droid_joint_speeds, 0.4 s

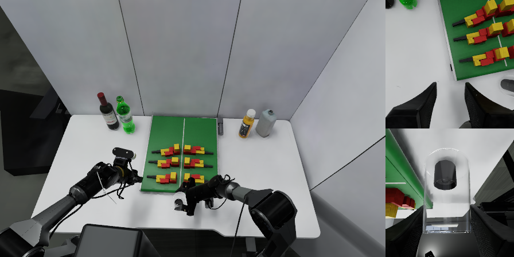R joints 40 103 -44 75 32 62, 208 2 86, -1 67 -75, -100 0 1, 61. L joints -29 72 -47 10 44 -21, 267 195 182, 40 -9 -91, -22 -97 0, 42. Camera -88 -39 1027, 57 0 -82, 4 -100 3

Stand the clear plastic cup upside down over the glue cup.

[0.00, 0.02, 0.01, 0.05, 0.00, -0.07, 0.45, 0.00, 0.00, 0.00, 0.00, 0.00, 0.00, 0.57]
